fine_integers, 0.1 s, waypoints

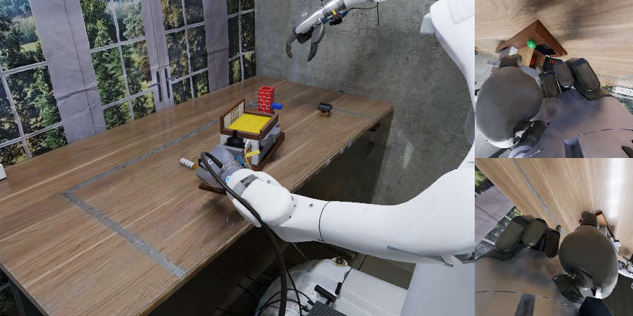R 529 -343 247, 7 -2 -100, -98 -20 -7, 55, tips -76 -127 231, -74 -195 231, -38 -144 129, -10 -143 128, 2 -156 117. L 413 208 80, 13 -70 -71, 98 18 0, 35, tips -65 141 223, -65 188 224, -30 148 125, -9 148 127, 6 160 114. Camera -58 863 550, 51 -71 -48, -81 -58 0
52897,-34326,24664,-24107,19653,-1037,5468,-7612,-12746,23087,-7388,-19475,23123,-3826,-14363,12870,-1046,-14323,12836,170,-15599,11702,41279,20802,8027,15731,18929,-6556,3546,-6524,14148,22296,-6500,18763,22372,-3027,14838,12455,-905,14820,12702,645,15988,11372

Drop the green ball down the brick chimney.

51289,-39115,21076,-23311,20986,-113,5851,-7612,-12746,23087,-7388,-19475,23123,-3831,-14371,12860,-1046,-14324,12835,170,-15600,11701,41241,20754,8059,15754,18959,-6543,3540,-6526,14145,22297,-6502,18767,22372,-3027,14838,12455,-903,14818,12707,643,15993,11367
